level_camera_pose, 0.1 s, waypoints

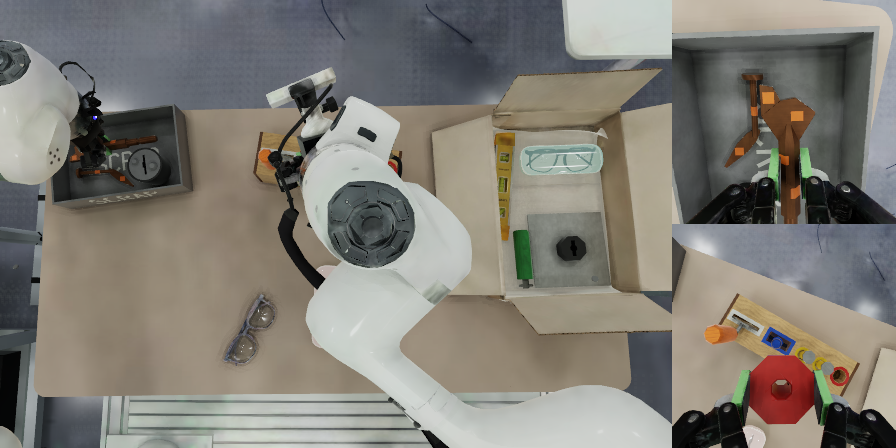R -33 639 181, -17 88 44, 94 1 35, 56. L -478 846 255, -16 99 -3, -15 0 99, 19. Camera 904, -1 99 11, 100 1 0
R492660295483588544594501535056 L381711314484599497485500599019

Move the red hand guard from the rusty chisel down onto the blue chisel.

R492660295483588544593500536016 L380716314484599497485500599000
